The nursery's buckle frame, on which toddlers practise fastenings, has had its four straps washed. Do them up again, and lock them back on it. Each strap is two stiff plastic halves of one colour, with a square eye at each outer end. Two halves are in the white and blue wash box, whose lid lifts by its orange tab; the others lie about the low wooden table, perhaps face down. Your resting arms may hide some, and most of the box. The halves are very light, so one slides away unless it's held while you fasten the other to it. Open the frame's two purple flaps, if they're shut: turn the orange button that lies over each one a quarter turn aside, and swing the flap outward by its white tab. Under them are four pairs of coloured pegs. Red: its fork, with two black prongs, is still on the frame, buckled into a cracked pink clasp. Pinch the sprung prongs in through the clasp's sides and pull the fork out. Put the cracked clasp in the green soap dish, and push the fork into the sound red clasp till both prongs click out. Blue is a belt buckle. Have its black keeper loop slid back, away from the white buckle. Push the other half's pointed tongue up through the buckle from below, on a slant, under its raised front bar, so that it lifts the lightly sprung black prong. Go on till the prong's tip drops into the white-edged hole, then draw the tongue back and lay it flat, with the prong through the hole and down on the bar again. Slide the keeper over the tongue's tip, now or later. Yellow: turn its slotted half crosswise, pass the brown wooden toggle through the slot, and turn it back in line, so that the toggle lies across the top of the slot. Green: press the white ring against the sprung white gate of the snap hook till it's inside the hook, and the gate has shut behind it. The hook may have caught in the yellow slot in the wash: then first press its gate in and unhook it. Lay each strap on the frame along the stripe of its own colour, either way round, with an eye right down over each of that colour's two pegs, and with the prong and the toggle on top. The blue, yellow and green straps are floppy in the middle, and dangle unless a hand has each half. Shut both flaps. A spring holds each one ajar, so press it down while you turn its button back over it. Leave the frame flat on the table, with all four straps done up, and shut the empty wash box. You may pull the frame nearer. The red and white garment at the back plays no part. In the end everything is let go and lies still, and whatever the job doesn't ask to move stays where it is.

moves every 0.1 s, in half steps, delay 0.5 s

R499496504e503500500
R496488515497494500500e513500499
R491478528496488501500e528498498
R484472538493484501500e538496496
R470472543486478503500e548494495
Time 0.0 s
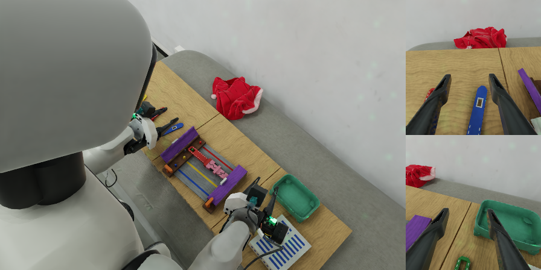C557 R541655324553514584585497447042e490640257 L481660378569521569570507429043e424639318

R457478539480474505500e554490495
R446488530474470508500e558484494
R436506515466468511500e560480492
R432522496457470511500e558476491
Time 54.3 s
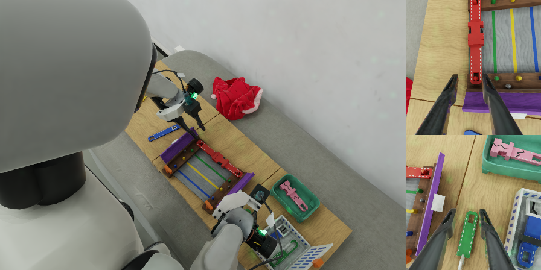C557 R532664311542567561577509437026e490639248 L501659360557573463434515427028e446600362

R500502489e496498499
hold
hold
hold
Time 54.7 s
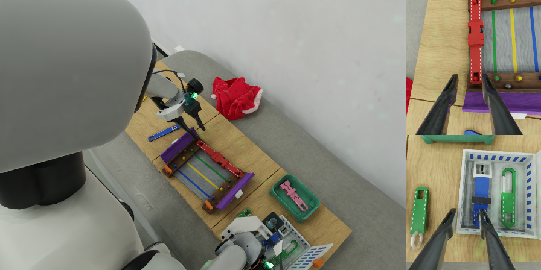C557 R537667295551575543563501422026e485637244 L501659360557573463434515427028e446600362

hold
R506508503
R511516506
R513518507
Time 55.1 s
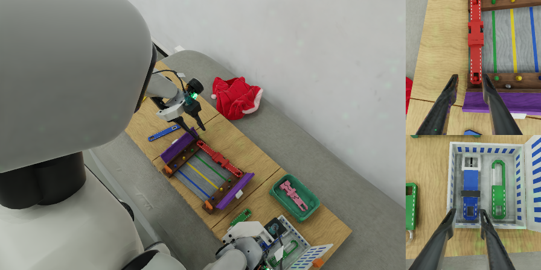C557 R538668293552576539560500420026e485637243 L501659360557573463434515427028e446600362

R513518507
R508514506
R503512503
R500512503
R500512503
R500506503501498499473e509498494
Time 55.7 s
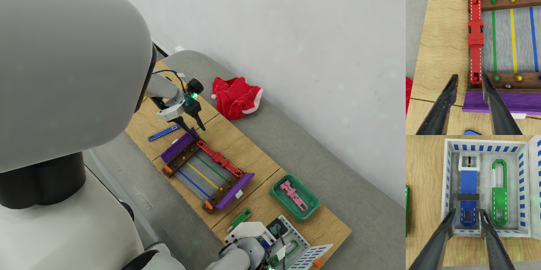C557 R539671293552576539560500420026e486638244 L501659360557573463434515427028e446600362

R500502503500498500473e509498494
R500500500500498500483
R501500501500500500483
R500500500500500500483
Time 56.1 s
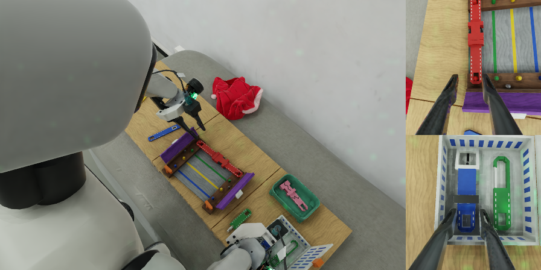C557 R540675293552576539560499420026e487638245 L501659360557573463434515427028e446600362

R500478500
R500456500
R488442517501488499490
R474436536500476500490
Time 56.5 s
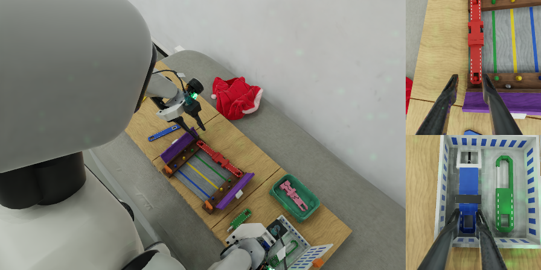C557 R540675294552576540561500421018e488638244 L501659360557573463434515427028e446600362

R467436543500472500490
R468434545503472497490
R484460527501484496490
R498486510
R501498501
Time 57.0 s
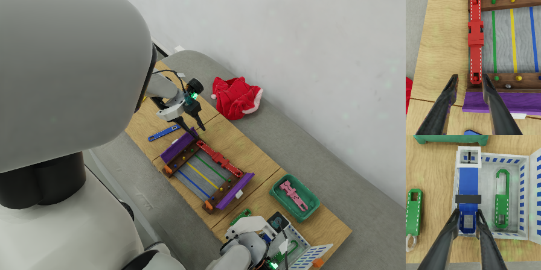C557 R537664297547577544568500426018e489638244 L501659360557573463434515427028e446600362

hold
hold
R494496508504484501490 L502492490497502497500
R490494515508468500490 L503484480493502496500
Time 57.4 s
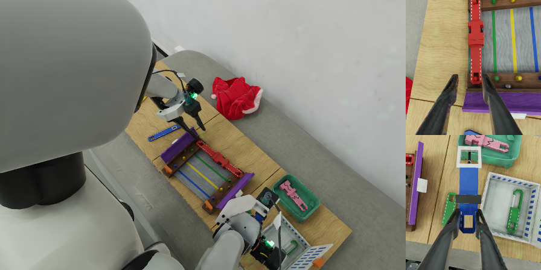C557 R533656303543576549576499435018e491638245 L501659360557573463434515427028e446600362

R491494517510466499490 L503482480492500494500
R490496515508466500490 L505482482492500494500
R490496515508466500490 L505482482490500496500
R490494515508466500490 L505482479492500497500
R488494517508464500490 L505482479493502496500
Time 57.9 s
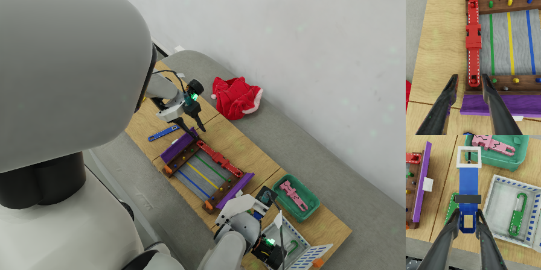C557 R532655304538575555581501442018e492637244 L501658358558572461433514427028e445600362

R491494517508464500490 L503482480492502494500
R490494515508466500490 L503482480492500494500
R488494517508466500490 L505482479492500494500
R488496517510464502490 L503482480492500494500
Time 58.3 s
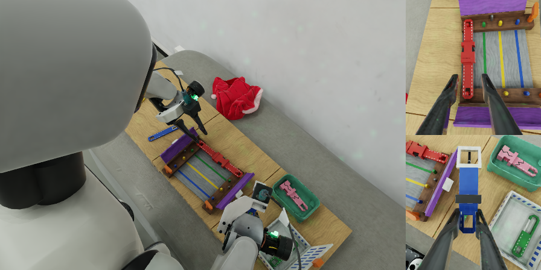C557 R529654308519570569595505469018e498636242 L502654352560566455433511426028e444598363

R488494517511464500490 L503482480492500497500e504488501
R488494517510466499490 L505482479492500497505e506488500
R490494515508466500490e548478504 L505484479493502496505
R494496508504480501490e544476496 L503490489496502496500
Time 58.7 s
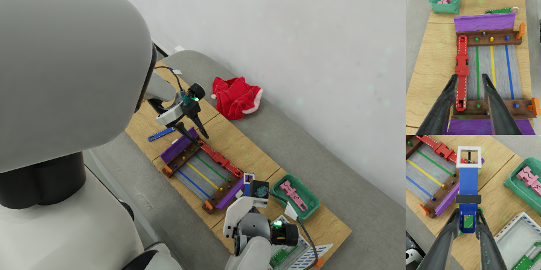C557 R527653312501566575599507492018e503635242 L503651348562561451433509427028e443597364

R496498507501482499490 L502490490496500496500
R491498511506476500490 L503488486494500497500
R494496511507478502490 L503488489494500497500
R493496510506480500490e532480508 L503490489494500497500
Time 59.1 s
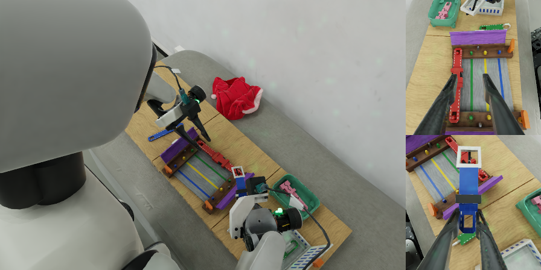C557 R523651316478559578597507523018e509633243 L504647343563556446432505426032e443596364

R493496510506480500490e542468504 L503490489
R496498507504480499490 L502490490497500497500
R497498506504484499490 L500492492496500496500
R497498506503486500490 L502492493
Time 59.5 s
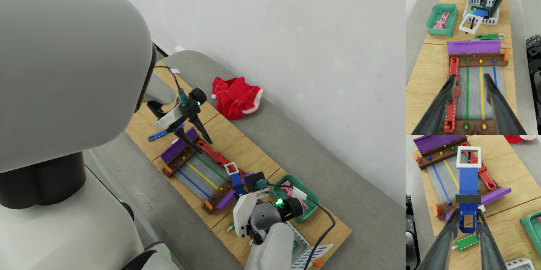C557 R522651317466556575593506537018e516629245 L504645340564552444432504427032e443595364

R496498504503486500490 L502494493496500499500
R497498506501488499490 L502494493
R497500506501488499490 L502494493497502500500
R499498504503490500490 L502494493
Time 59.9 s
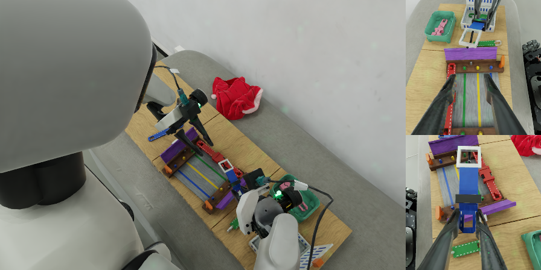C557 R521650319456553572587504550018e523624246 L505643338565549442432503427032e443595364

R500498503501490499490 L502494493499500499500
R499500501501492499490 L501496496
R499500501501494499490 L500498497499500499500
R497500503503492500490 L500496497
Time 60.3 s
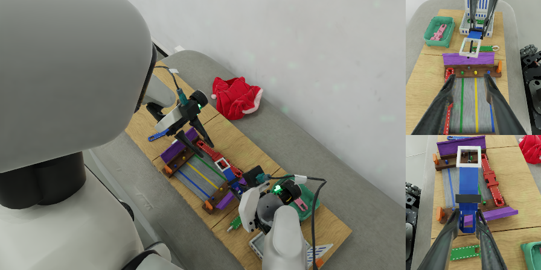C557 R520650320449551569581503558018e528619249 L505642336565547440432502427032e443595364

R499498504503492500490 L501496496497500497500
R500498503501492499490 L501496496
R499498501501492499490 L501496496
R499500504501492499490 L501496496499500499500
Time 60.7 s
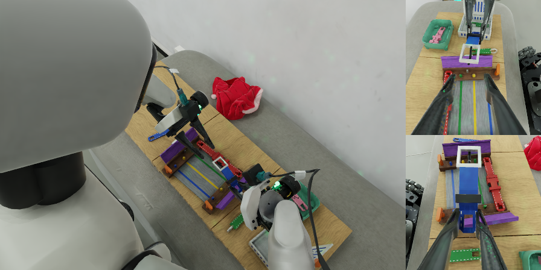C557 R519649321445551567578502562018e531616251 L505641335565546440432501427032e443595364

R499500504501492499490 L501496496
R496498504503492500490 L500496494497500500500
R496498504501492501490 L500496494
hold
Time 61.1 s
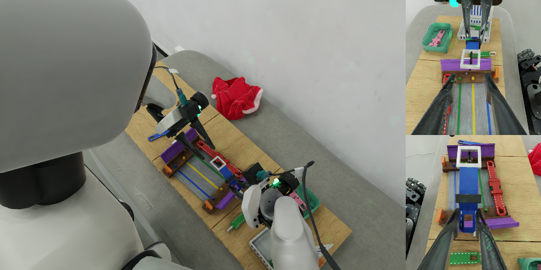C557 R519649321441549564574501567018e533613254 L505640334566544439432501427032e443595364

hold
hold
hold
hold
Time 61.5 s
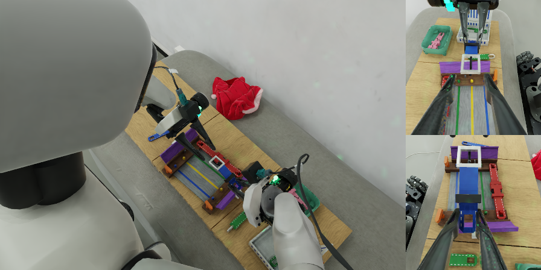C557 R518649322438549562571500571018e534611256 L506639333566543438432500427032e443595364

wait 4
L506508494
L511518492499502499500
L510518490
Re507484507 L509512489
Re510480510 L511508489
R504500499 L511508489
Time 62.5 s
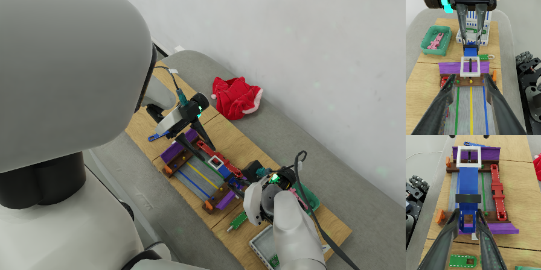C557 R518649322437549561570500572018e535610257 L506639333566543438432500427032e444595364

L511510489
L507506493
L503502497500500500468
Re506486509 L500502500500500500468
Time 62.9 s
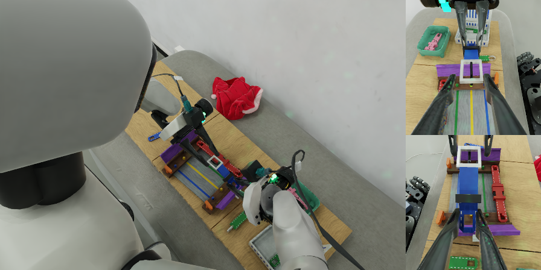C557 R518649322437548561569500572018e536608258 L508642331566542437431500428032e446598362

Re504488507 L500502500500500500477
L500502500500500500477
L499502499500500500477
R500500500500500500514
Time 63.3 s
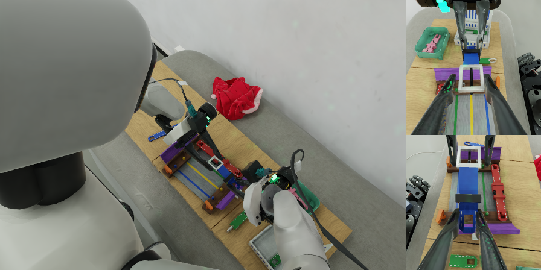C557 R518649322437549560569500572018e536607258 L510643329566542437431500428024e448599361

R500500500500500500510
R500498500501500499507
hold
hold
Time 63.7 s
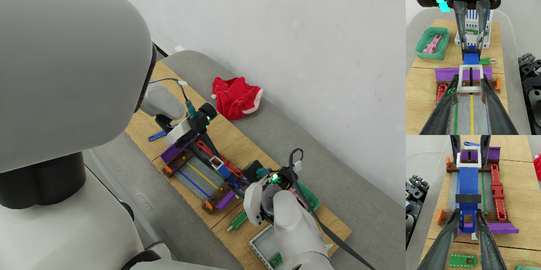C557 R518649322437549560569500572018e536606259 L510643329566542437431500428024e448599361

hold
R501494499
R501490499
R503488497
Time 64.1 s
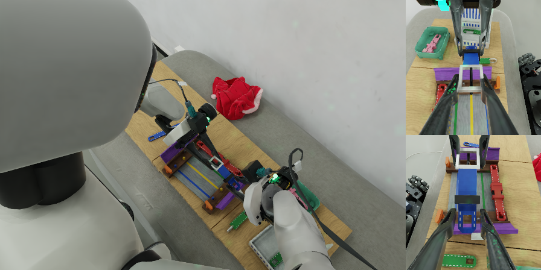C557 R518649322437549561570500572027e536606259 L510643329566542437431500428024e448599361

R503488497
R503488497e506478506
R501490499499498499500e507476507
R503490500
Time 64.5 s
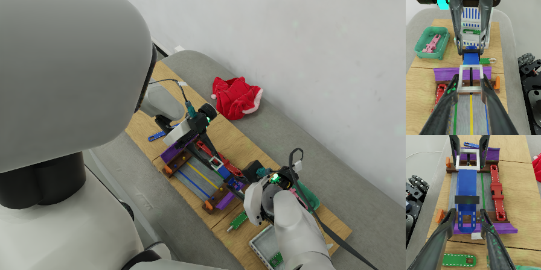C557 R518648322437549561569499572027e537605258 L510643329566542437431500428024e448599361

R501492499
R501494499
R501494499
R500494497
